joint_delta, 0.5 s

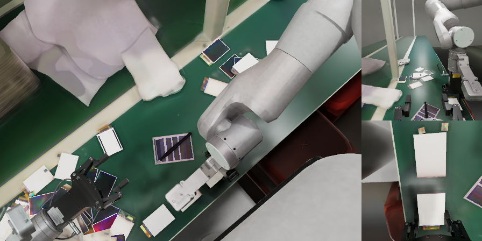R joints 83 36 -120 -129 86 66 -22, 196 -116 21, 1 0 -100, 100 0 1, 43. L joints -75 65 119 -98 -75 -42 -49, 311 81 185, 1 -100 2, -100 -1 0, 56. Camera 138 54 844, 24 -20 -95, -65 -76 0

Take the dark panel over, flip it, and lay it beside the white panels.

R543467442510518444497495 L500500500500500500500501
